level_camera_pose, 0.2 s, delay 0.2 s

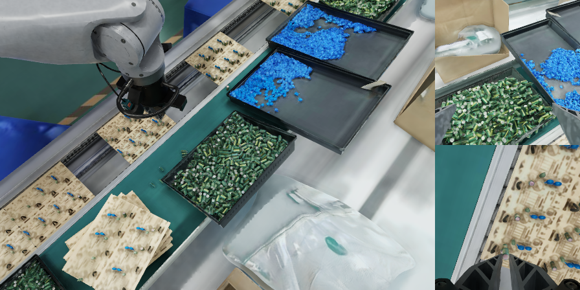R -128 592 375, 0 100 0, -92 0 38, 5. L 350 437 852, 26 57 -78, -95 0 -32, 83. Camera 622, 0 89 46, 100 0 0
R468648344500600500408500538005 L588609463526557422405500468083

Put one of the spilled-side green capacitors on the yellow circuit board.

R468649343500600500408500538000
